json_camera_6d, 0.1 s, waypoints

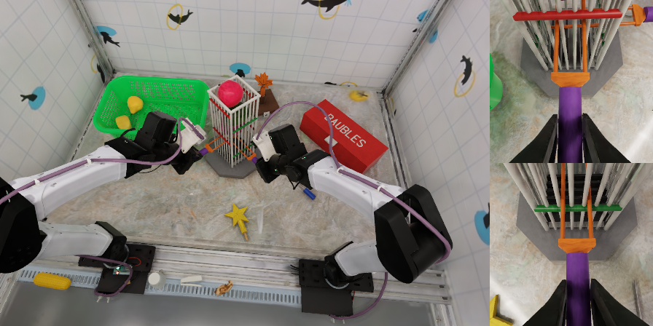R 48 3 844, -42 0 91, 77 -53 35, 18. L -141 -25 822, 50 0 86, 62 69 -37, 18. Camera 829, 2 -52 -85
{"right": {"position": [0.048, 0.003, 0.844], "rotation": [-0.483, -0.846, -0.226, 0.769, -0.533, 0.353], "gripper": 0.018}, "left": {"position": [-0.141, -0.025, 0.822], "rotation": [0.596, -0.724, -0.346, 0.625, 0.689, -0.367], "gripper": 0.018}}

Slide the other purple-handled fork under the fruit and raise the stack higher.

{"right": {"position": [0.046, -0.003, 0.839], "rotation": [-0.462, -0.849, -0.259, 0.773, -0.528, 0.352], "gripper": 0.000}, "left": {"position": [-0.201, 0.045, 0.802], "rotation": [0.598, -0.749, -0.287, 0.643, 0.661, -0.386], "gripper": 0.000}}
